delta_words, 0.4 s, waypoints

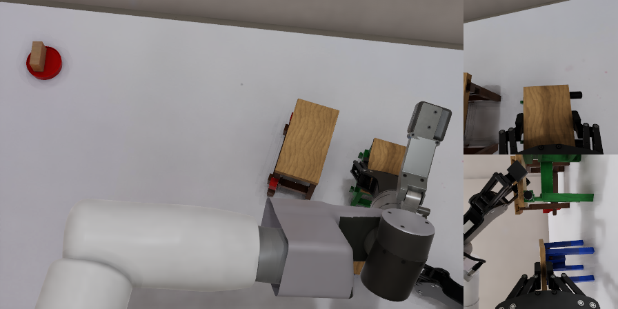R 244 924 163, -85 0 53, 0 100 1, 7. L 236 896 294, 18 77 61, 96 0 -29, 62. Camera 993, 0 94 34, 100 0 0

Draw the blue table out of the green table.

R left 1 away 1 tipaway 0 close 7 L right 0 tipaway 0 close 36
